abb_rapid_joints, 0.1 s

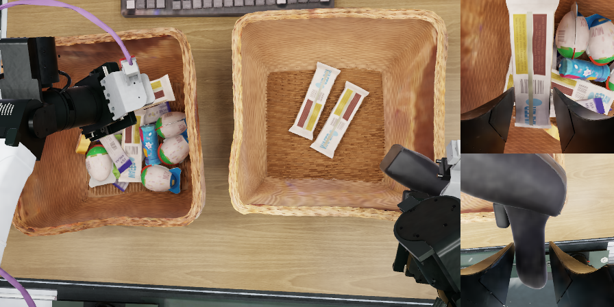R joints 35 72 81 -79 15 37, 205 -192 236, 40 -3 -92, -7 -100 0, 40. L joints 0 103 79 -49 29 69, 389 257 107, 25 -48 -84, -94 -33 -9, 45. Camera 286 -11 855, 3 11 -99, 2 -99 -11
T_ROB_R: MoveAbsJ [35.0,71.8,81.2,-78.8,15.0,37.3], vmax, fine, tool0;
T_ROB_R: g_MoveTo 39.8;
T_ROB_L: MoveAbsJ [-0.2,102.5,79.4,-48.9,29.0,68.8], vmax, fine, tool0;
T_ROB_L: g_MoveTo 44.5;

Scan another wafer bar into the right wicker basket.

T_ROB_R: g_MoveTo 0.0;
T_ROB_L: MoveAbsJ [0.6,100.6,79.6,-51.9,31.4,68.2], vmax, fine, tool0;
T_ROB_L: g_MoveTo 40.1;
